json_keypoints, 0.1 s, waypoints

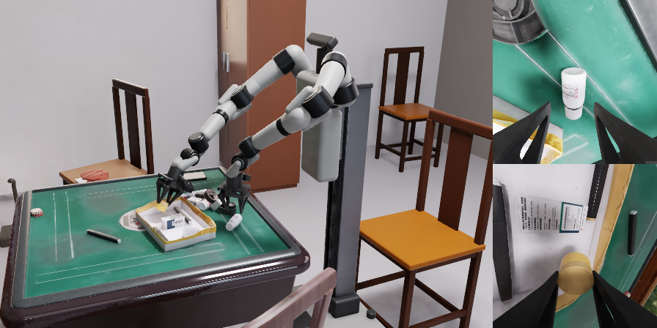R 618 17 76, 48 19 -86, 80 30 52, 39. L 389 141 66, -1 -1 -100, -75 66 0, 52. Camera 890 1712 840, -31 -89 -34, -94 33 0
{"right": {"points": [559.6, -5.6, 178.5, 594.1, 8.0, 60.6, 641.2, 25.8, 91.2]}, "left": {"points": [389.2, 142.3, 186.0, 361.5, 165.2, 66.0, 415.5, 117.7, 66.0]}}

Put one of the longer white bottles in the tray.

{"right": {"points": [574.2, 4.0, 179.9, 611.8, 19.2, 64.4, 650.7, 34.4, 89.3]}, "left": {"points": [387.4, 142.1, 184.5, 360.0, 165.0, 64.5, 413.5, 118.2, 64.4]}}
